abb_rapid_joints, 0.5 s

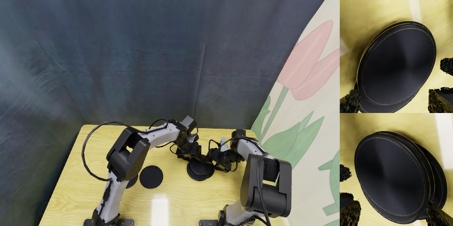R joints -14 89 49 -49 -32 3, 259 -201 51, 15 51 -84, -25 -81 -53, 65. L joints -42 122 91 -46 28 -29, 284 -131 52, -17 -49 -85, -24 -82 52, 66. Camera -116 -5 816, 68 -1 -74, 0 -100 1
T_ROB_R: MoveAbsJ [-14.3,88.7,48.8,-49.1,-32.5,2.8], vmax, fine, tool0;
T_ROB_R: g_MoveTo 65.4;
T_ROB_L: MoveAbsJ [-41.9,121.9,91.3,-45.5,28.3,-28.8], vmax, fine, tool0;
T_ROB_L: g_MoveTo 65.7;

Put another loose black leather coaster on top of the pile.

T_ROB_R: MoveAbsJ [-15.4,85.8,54.6,-59.0,-29.6,-0.1], vmax, fine, tool0;
T_ROB_R: g_MoveTo 64.3;
T_ROB_L: MoveAbsJ [-39.2,115.4,90.2,-51.8,26.6,-27.9], vmax, fine, tool0;
T_ROB_L: g_MoveTo 64.3;
